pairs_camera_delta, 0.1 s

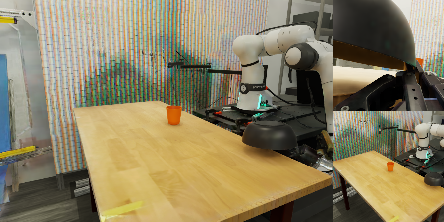R 383 95 814, -84 -49 22, 41 -34 84, 6. Camera 319, 0 -97 -24

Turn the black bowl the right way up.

position x=-41 y=-28 z=+11 rotation rx=-10.8 ry=-2.4 rz=-5.0 grip=-6
